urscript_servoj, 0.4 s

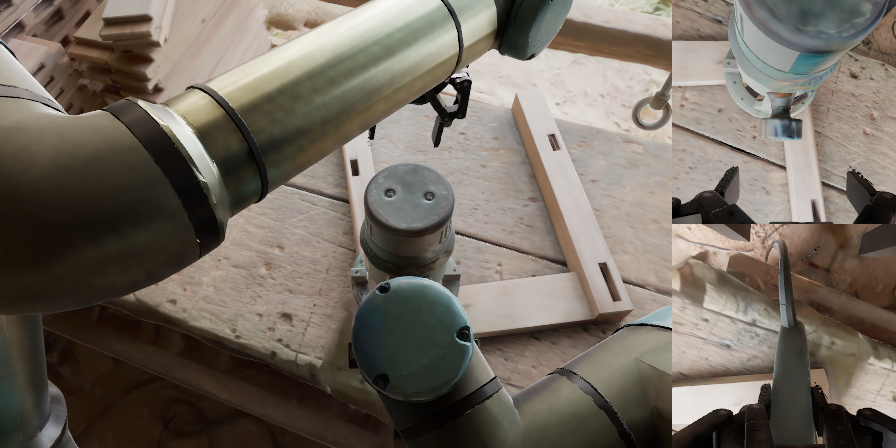R joints 125 -106 135 -130 -100 28, 254 -20 163, 25 -3 -97, -12 99 -6, 35. L joints 51 -61 69 -82 -94 -45, 552 14 208, -27 13 -95, -12 98 16, 87. Camera 71 -1 768, 50 14 -85, 14 -99 -8
servoj([2.1885, -1.8519, 2.3514, -2.2659, -1.7533, 0.4858]) # right
rq_move(155) # right
servoj([0.8942, -1.0589, 1.2107, -1.4367, -1.6450, -0.7932]) # left
rq_move(2) # left

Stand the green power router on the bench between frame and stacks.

rq_move(254) # right
servoj([0.8415, -1.0918, 1.3167, -1.4690, -1.6523, -0.8279]) # left
rq_move(1) # left
